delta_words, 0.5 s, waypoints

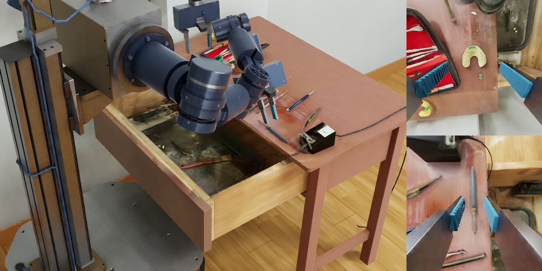R 210 1133 1605, 28 89 -35, -83 4 -56, 29. L -16 1091 1983, 6 99 -13, -88 -1 -48, 81. Base. Camera 1185, 0 60 80, 100 0 0

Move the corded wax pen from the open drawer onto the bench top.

R left 10 up 39 near 17 tipaway 0 open 16 L right 0 close 1 B500500500
